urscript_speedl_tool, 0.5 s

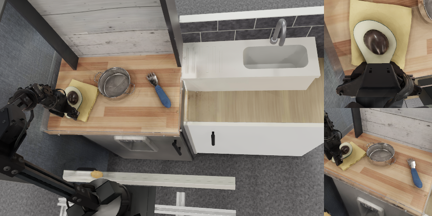R -404 678 258, 0 100 0, 96 -1 -27, 38. Camera 700, -17 92 35, 98 18 0

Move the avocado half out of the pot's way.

speedl(in_tool([0.001, 0.016, -0.048, 0.00, 0.00, -0.26]), a=5)
rq_move(255)
